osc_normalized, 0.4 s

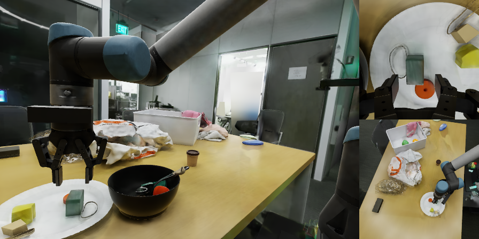R 500 338 84, 0 0 -100, 54 84 0, 46. Camera 103 481 271, 62 -77 -13, -77 -63 7

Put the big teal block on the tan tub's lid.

[0.001, 0.004, -0.084, 0.000, 0.000, 0.000, -0.08]
